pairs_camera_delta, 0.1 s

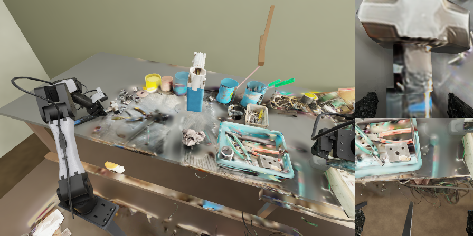R 400 95 421, 16 35 92, 93 26 -27, 94. L -433 -39 975, 45 40 80, 55 58 -60, 66. Camera 666, 0 -72 -69

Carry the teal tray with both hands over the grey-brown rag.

R: position x=+0 y=+0 z=+0 | L: position x=-4 y=+9 z=+0 rotation rx=-2.4 ry=-1.7 rz=+1.0 grip=+1
